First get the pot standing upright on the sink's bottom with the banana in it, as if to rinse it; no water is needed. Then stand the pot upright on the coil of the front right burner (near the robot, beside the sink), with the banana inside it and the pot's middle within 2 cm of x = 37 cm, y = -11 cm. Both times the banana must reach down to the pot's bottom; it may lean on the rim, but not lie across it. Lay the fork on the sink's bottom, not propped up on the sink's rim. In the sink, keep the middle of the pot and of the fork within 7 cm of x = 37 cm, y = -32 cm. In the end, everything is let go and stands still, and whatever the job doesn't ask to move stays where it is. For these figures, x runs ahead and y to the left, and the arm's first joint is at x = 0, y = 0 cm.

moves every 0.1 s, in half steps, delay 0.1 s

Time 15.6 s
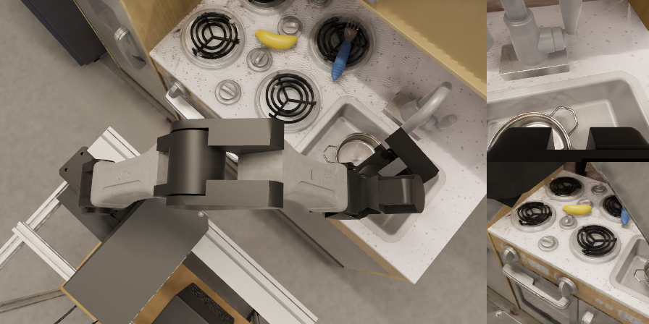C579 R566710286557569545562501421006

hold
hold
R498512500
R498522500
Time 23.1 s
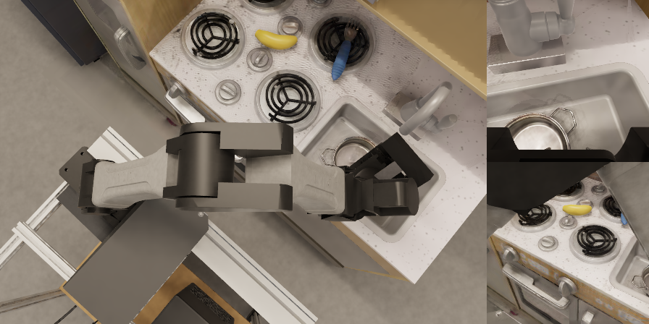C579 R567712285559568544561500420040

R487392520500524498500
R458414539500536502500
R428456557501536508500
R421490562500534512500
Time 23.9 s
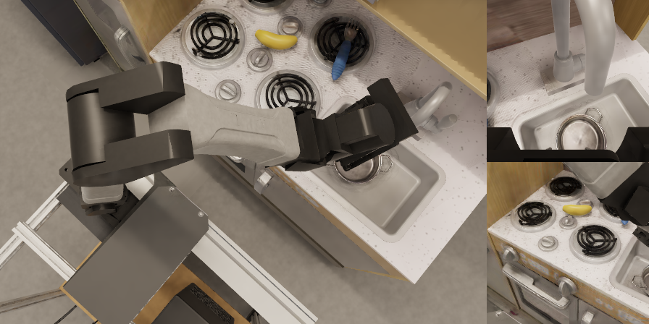C579 R551690299566569529541499409039

R456474550498532490500
R458476550500532490500
R458478550502532488500
R476488528502526489500
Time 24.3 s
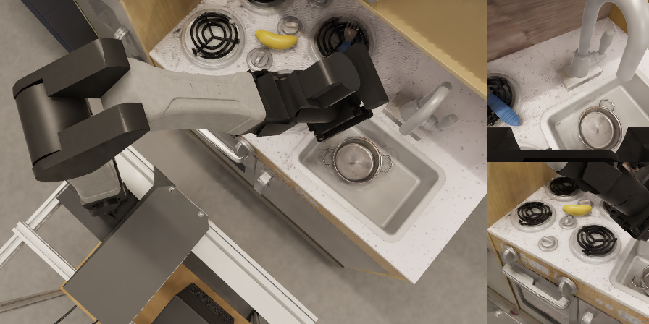C579 R543686308570568522532497405039

R475494531504526489500
R470496539506526487500
R462496551506526485500
R471496545506518487500
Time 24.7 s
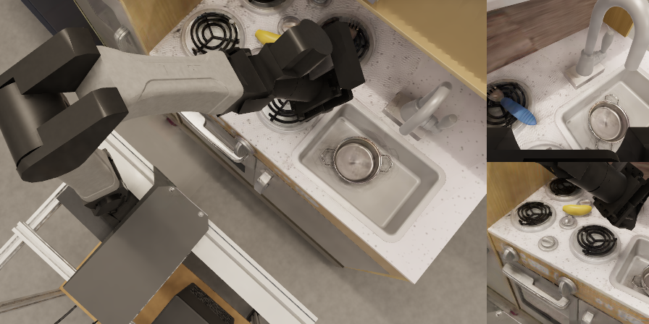C579 R536683317576564514521497402039

R470504537506518489500
R464516530505520491500
R449528537503520491500
R455526536501514494500
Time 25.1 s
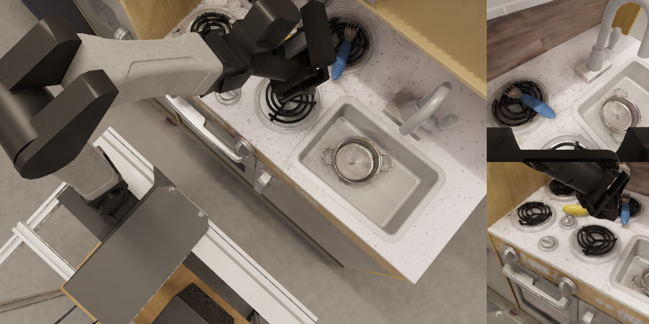C579 R529683325579560511515498401039

R457526536501514494500
R459530535501516494500
R455536532499516494500
R447546537497512496500
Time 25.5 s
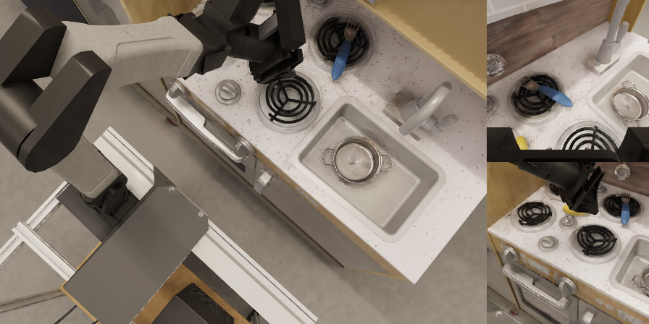C579 R522684332581557509512499401039

R450556529494512499500
R461556519492512499500
R466550514492512499500
R473542511492510499500
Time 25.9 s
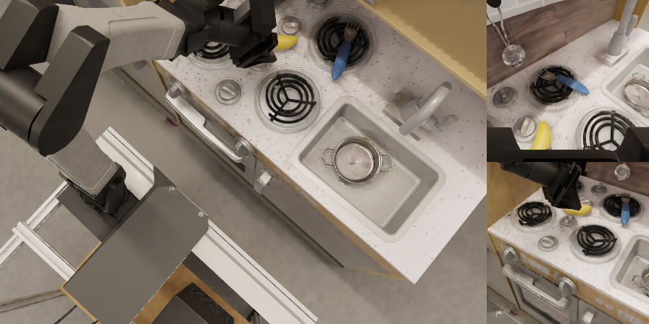C579 R514686341584554508510501400039

R477538510492508501500
R481536509490506502500
R489532506490504502500
R493528507490502502500
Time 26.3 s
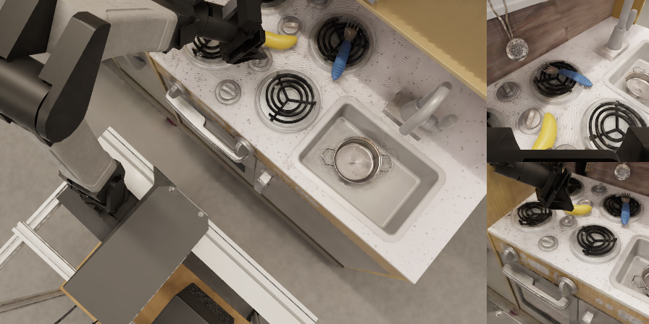C579 R510688343585553506507501400039

R493528509490502502500
R490528514490500502500
R488530514490500502500
R488530512490500502500
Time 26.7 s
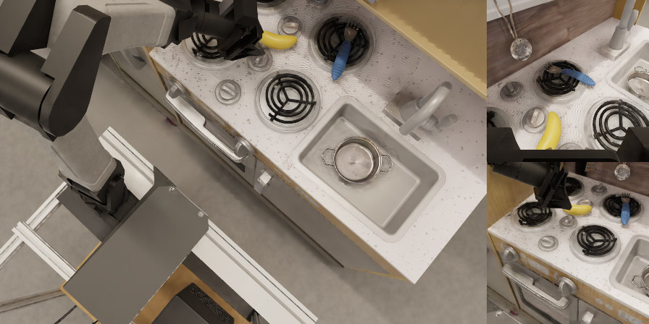C579 R509688345585552506507501400039

R493530505490500504500
R496528503490500504500
R498528498490500504500
R498528498490500504500
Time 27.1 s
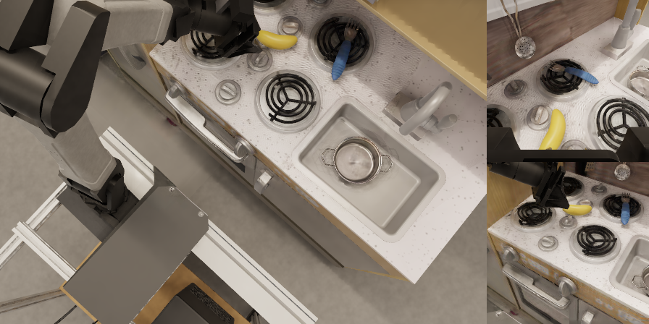C579 R508689347585552507507501400039

R498528498490500504500
R498528498490500504500
R498524498492500503500
R498514498
R500504502
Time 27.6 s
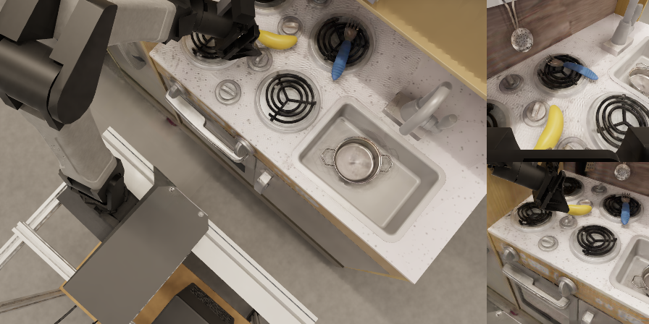C579 R508692346585553505507498400039

hold
hold
hold
hold
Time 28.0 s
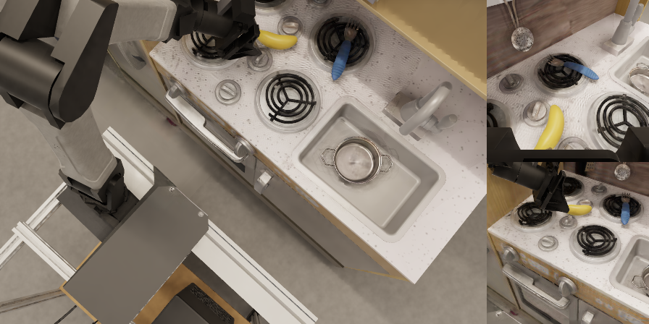C579 R508692346584553505507498400039

hold
R517504507495500497500
R537508514493500495500
R553512526493500495500
R560510531495498493500
R561502528498498490500
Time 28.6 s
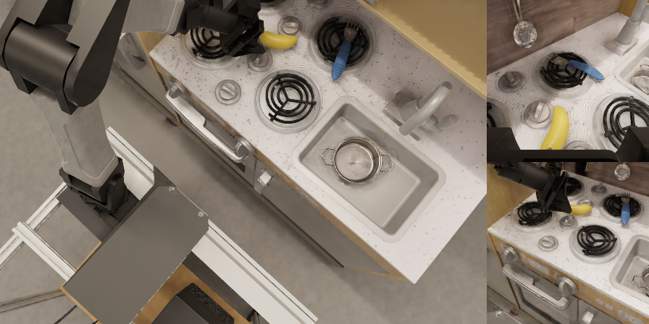C579 R511695349584554503508493401039

R553504524503498491500
R541508517503498493500
R536512512
R528506508
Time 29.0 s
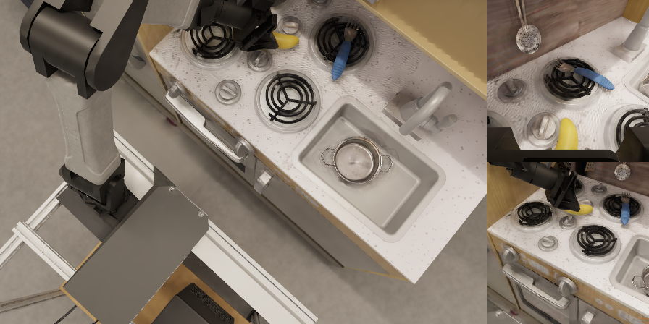C579 R516697352586552502507492401039

R523504506
R521502507504496497500
R521508507
R521506505
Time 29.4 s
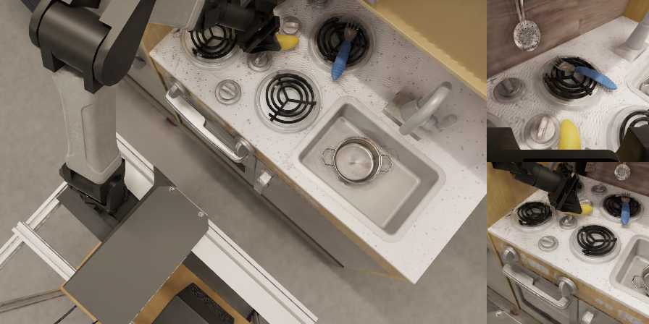C579 R518700352586551502507491401039

R515506504504498499500
R511506504504500499500
R509504507
R511502506
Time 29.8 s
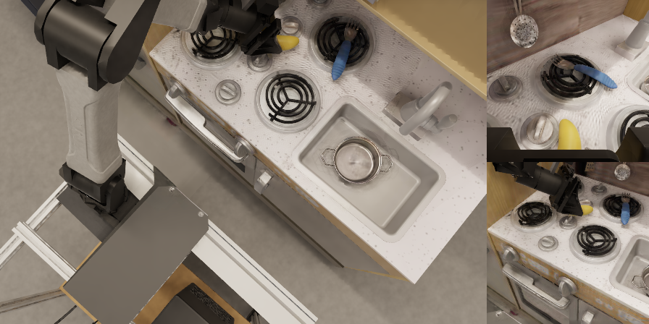C579 R519701352586551501507490401039

R511498506
R511494506506500499500
R511494506506500499500
R511494506506500499500
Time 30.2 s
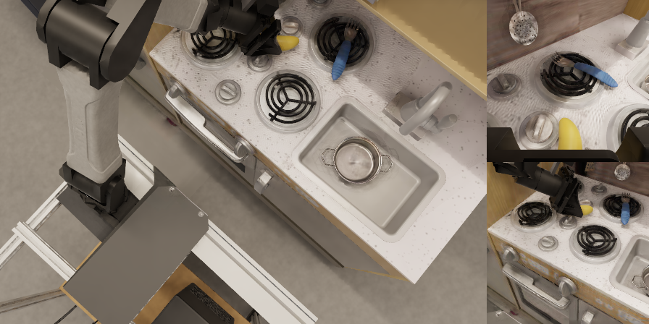C579 R519702352586552501507489401039

R509496505
R509498505
R505498505
R503500504
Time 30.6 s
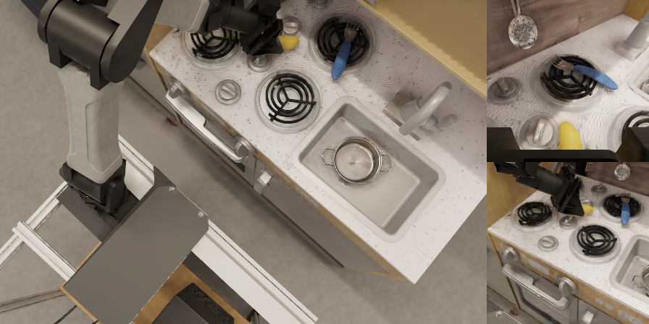C579 R520702352586551501507491401039

hold
hold
hold
hold
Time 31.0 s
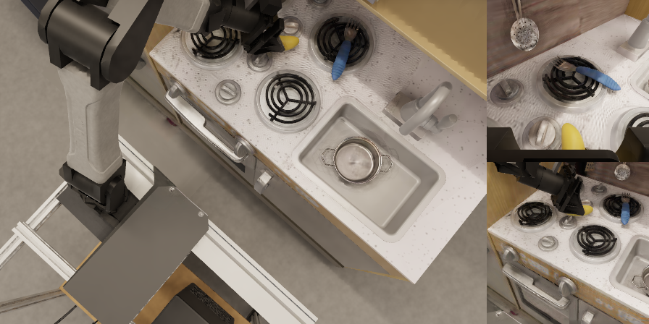C579 R520702353586551502507492401039

hold
R500502498498500500460
R500502498498500500460
R498502498498500500474
R498502498498498500476
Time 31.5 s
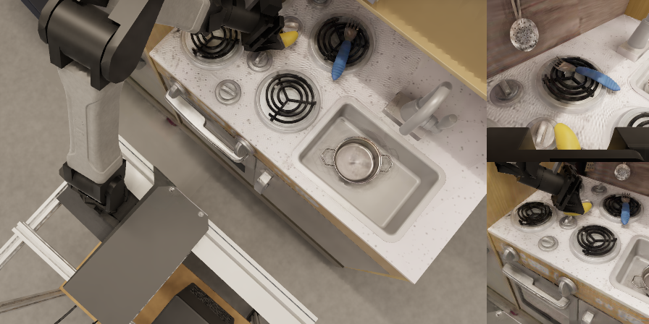C579 R520702353586551502507492401024

R498502498498498500477
R498502498498500500477
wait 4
R490474500502498502490
R482448499
R493442473499488506490
R507438444496478511490
R510446439496474511490
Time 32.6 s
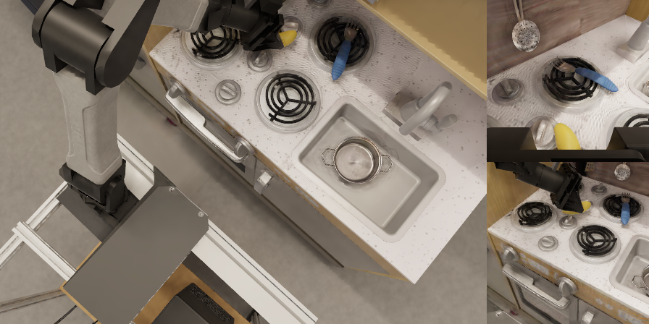C579 R519699351585553504510492401023

R527460431494470511490
R533466440498464511490
R529468453502462510490
R537462455505466505490
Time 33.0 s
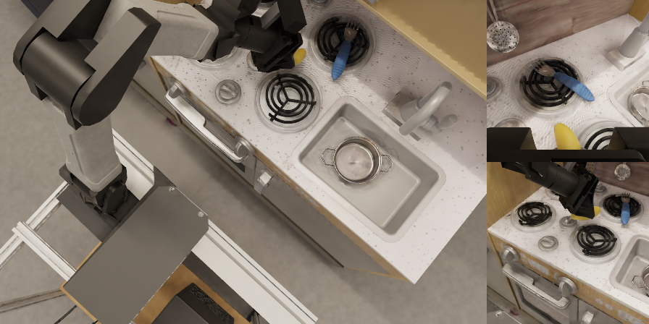C579 R524696338579561510521489403023

R540458459509466503490
R539460455509468503490
R540466447509470503490
R537470445507472503490
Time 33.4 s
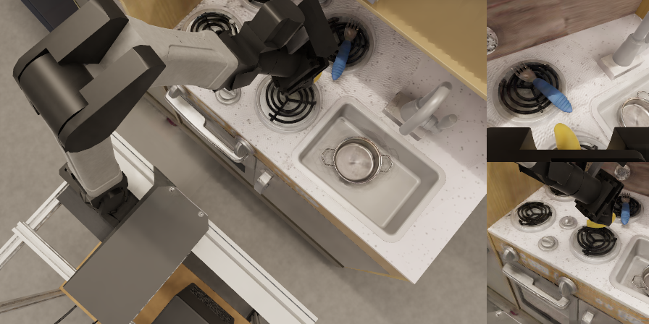C579 R532694328574565519532492405023

R537474443507472503490
R523474466506476501490
R525476465506478501490
R528478463507478503490
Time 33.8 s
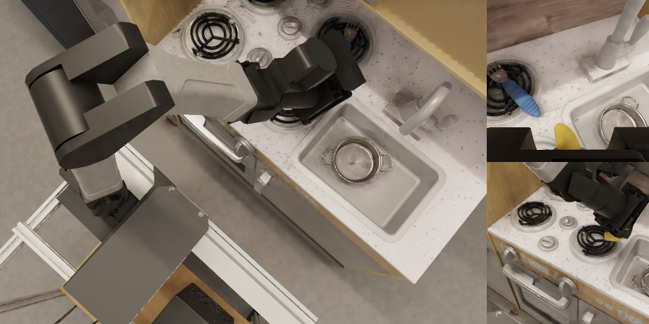C579 R539694317570567525538495408023

R536482451505478505490
R533486452503484504490
R527502453501484508490
R521516454502482512490
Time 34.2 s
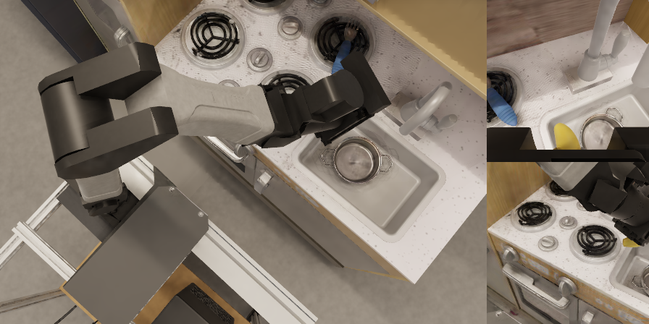C579 R547691308569565531543498410023

R522520452502482512490
R533514444503488508490
R536506449502490502490
R536502462502490500490
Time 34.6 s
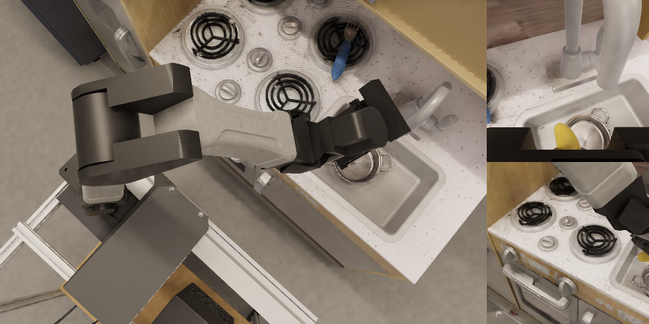C579 R553694299565567535547500412023

R521500478502492500490
R514508486502494502490
R508516488
R510518486
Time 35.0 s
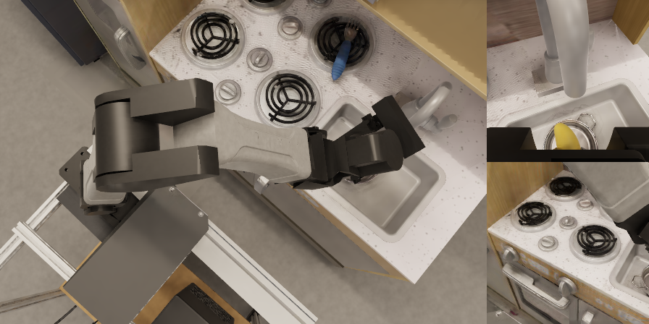C579 R557695294565566537549501413023

R510514486
R507506491
R504504497500498500490
R502504500
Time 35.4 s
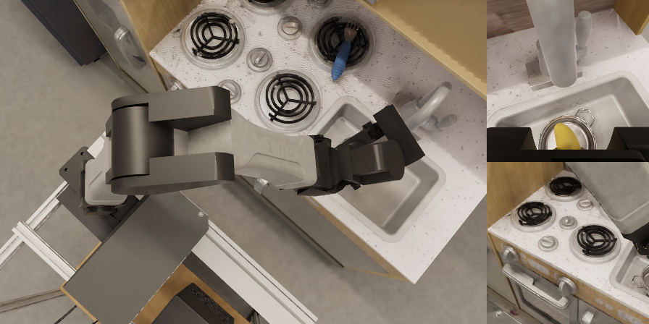C579 R557699292563568538549502413023

R500508498500500502490
R500510498
R500506498
hold
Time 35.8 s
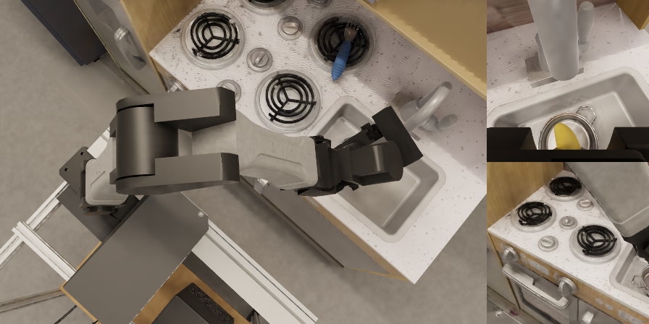C579 R557701292562569538549503413023

R502496500
R502496500
R502496500
R502496500
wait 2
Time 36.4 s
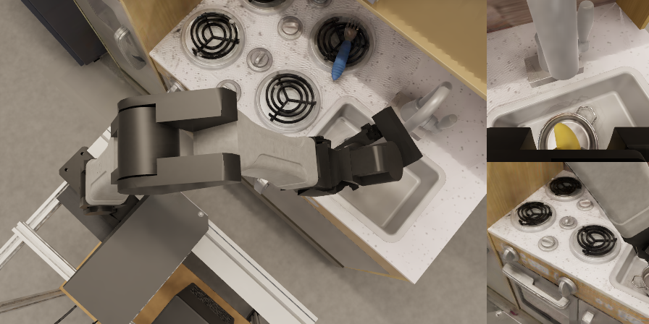C579 R557701292562569538549503413023

hold
hold
hold
hold
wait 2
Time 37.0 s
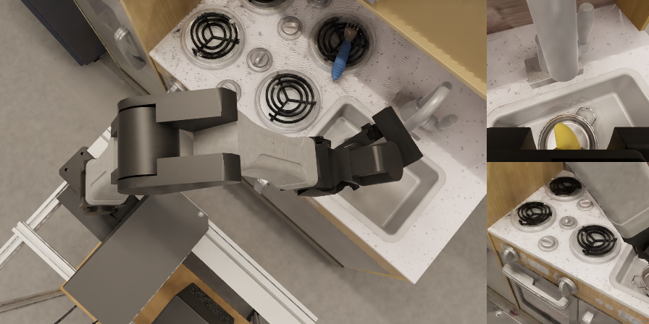C579 R557701292562568538550503413023

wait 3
R519506503
R538516508501500496490
R548534510501500494490
R551544512501500492490
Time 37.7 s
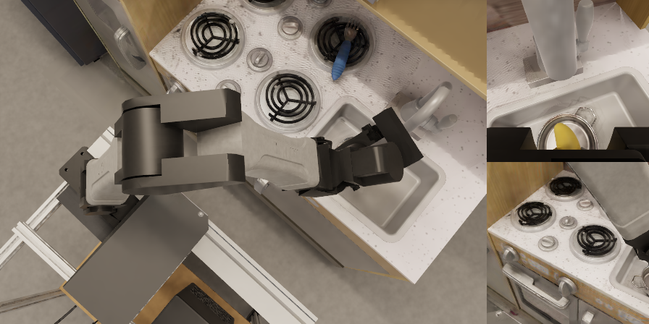C579 R558703292562568538550503413023

R540532511501500492490
R530526511501500492490
R526518512501500492490
R524518510501500494490
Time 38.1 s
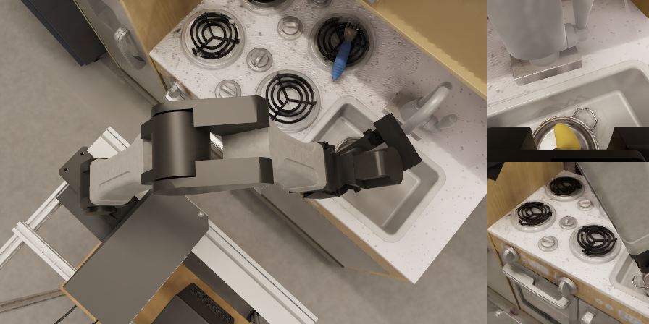C579 R561710293563568538550503413023

R518518509
R512518508
R508514509500500500490
R505516507
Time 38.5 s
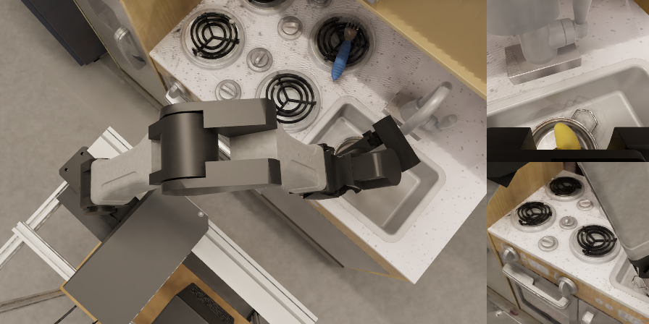C579 R562713293563567538550502413023

R499520506
R495526507501500504490
R493526505
R491524506499500506490
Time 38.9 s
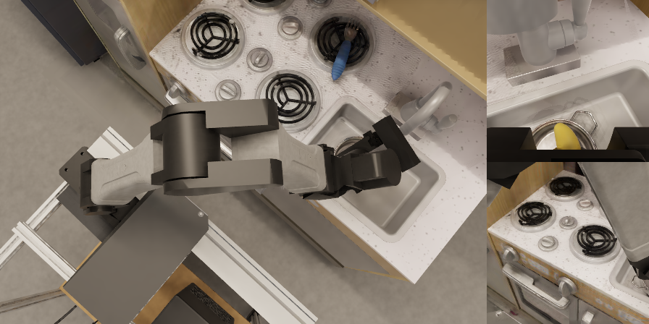C579 R562713293564567538550502413023

R491522506
R493520505
R493520505
R493520505
R493518505
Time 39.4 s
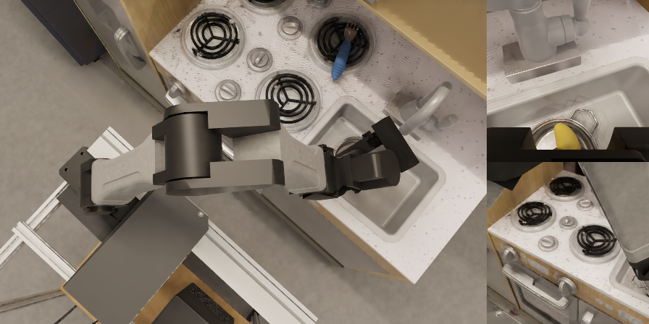C579 R562714293564567538550502413023

R496510503
R496510501
R496510501
R498508500
R496508501500500502515
R496508501501500504515
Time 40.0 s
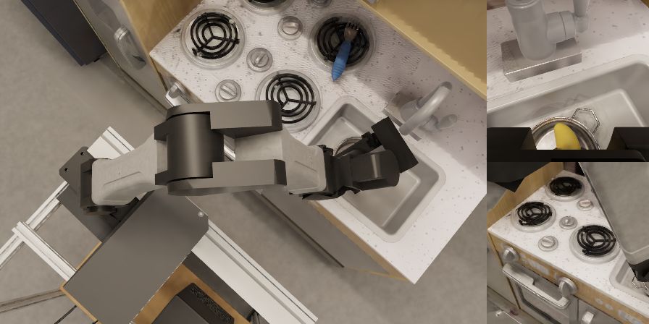C579 R562715293563567538549502413023

R496508501500500502514
hold
R504486501
R506484501
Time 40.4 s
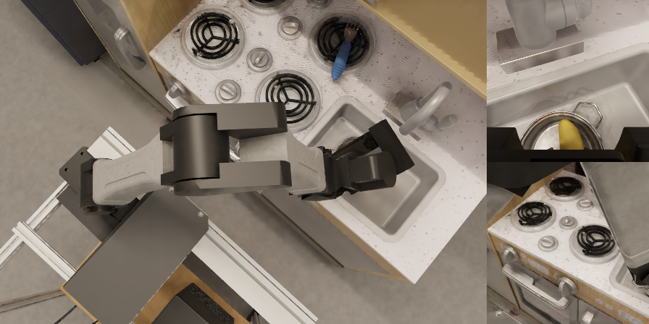C579 R560718293562569538549504413036

R506484501
R506484501
R504484501
R506484501
R504486499
R504486499
R504486501
R504488499
R502492500
hold
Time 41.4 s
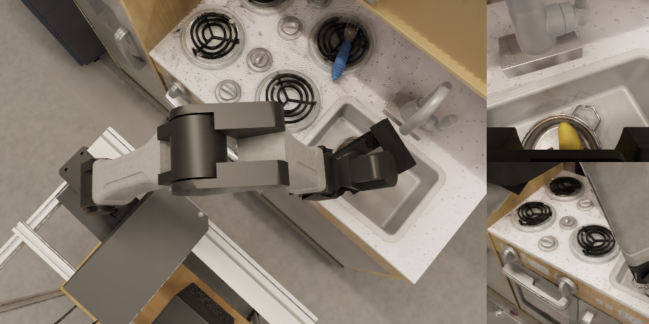C579 R561717293563568538549503413036

hold
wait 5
R502468500
R506434501500500498500
R508402499499494496500
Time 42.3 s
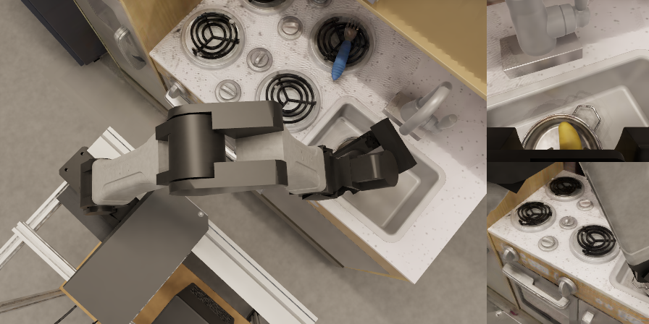C579 R561715293562569538549503413036

R510382498497488494500
R509412482497484494500
R504450473495480497500
R496488462496482501500
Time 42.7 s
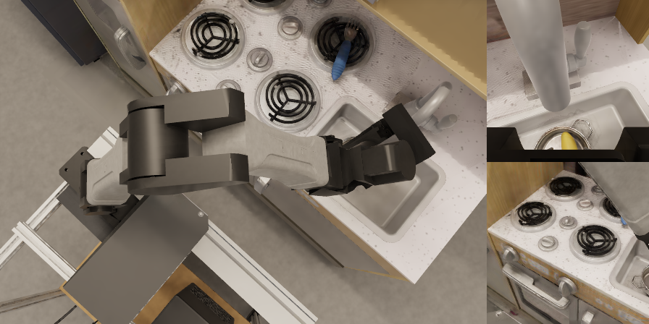C579 R563698293564566540553501415036

R490508465494486503500
R494510477496488503500
R500510486498490500500
R502510488498492500500
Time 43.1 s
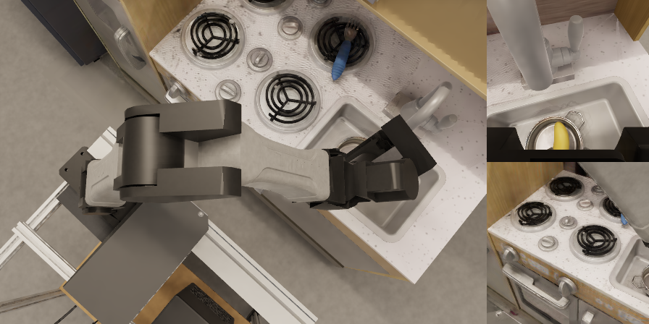C579 R561698288560568542556501417036

R505514483
R505516479
R505520479
R503520483498498500500
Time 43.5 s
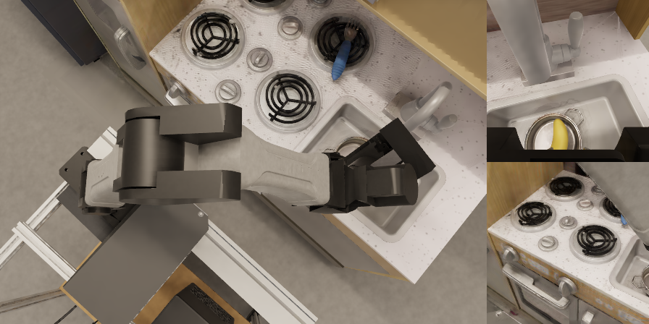C579 R560698286560568542557501418036

R502522489
R503522493
R503522493
R503522493
R503522493
R503520493
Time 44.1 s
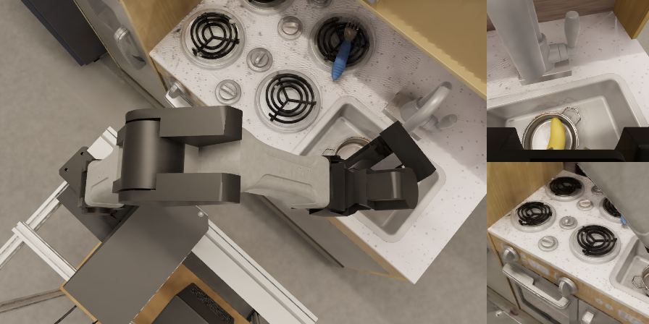C579 R560699285560568542557501418036

R503518495
R504512497
R506502499
R508494501
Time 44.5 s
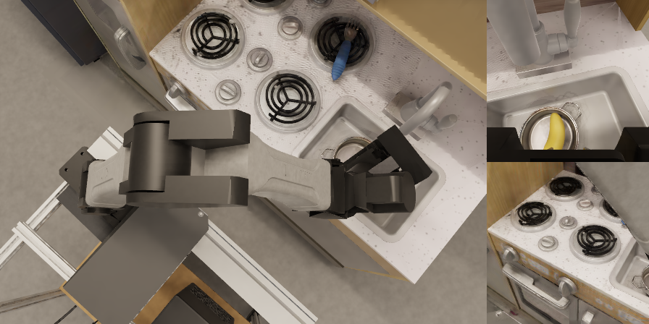C579 R559702285558570542558501418036

R508492501
R508494501
R506496499
R506496499
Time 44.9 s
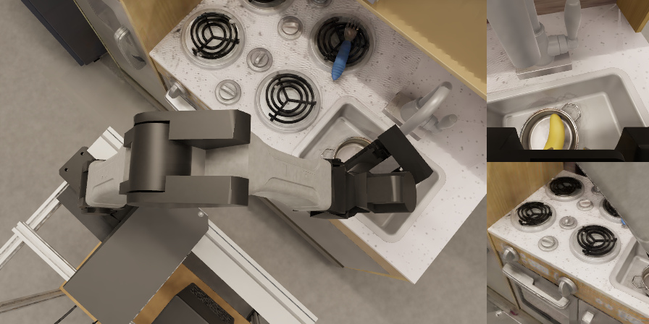C579 R560701285558569543558501419036

R504498499
R504498499
hold
hold
hold
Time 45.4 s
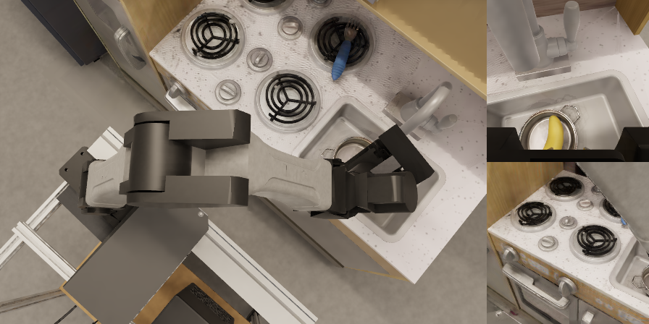C579 R561701285559569543558501419036

R513510504502498502491
R528520508500498502491
R540536508500496498500
R538546508499496496500
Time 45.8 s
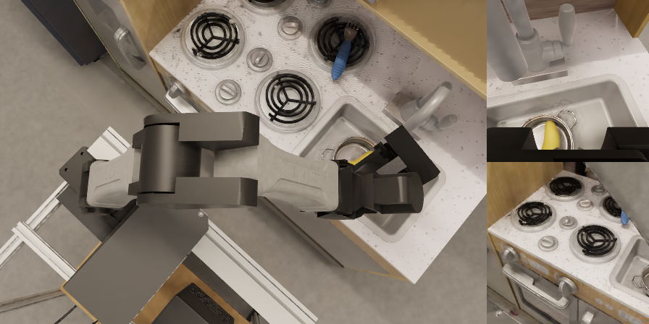C579 R564703285560568543558500419026

R524538510499496496500
R512534510
R506526509
R504526510
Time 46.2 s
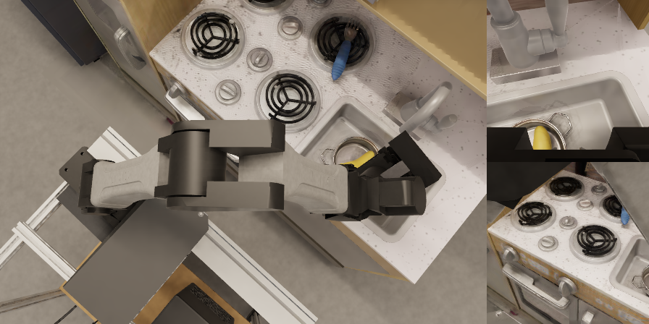C579 R568710285559568543559500419027

R498526511
R491526510500498502500
R488526510
R484528511
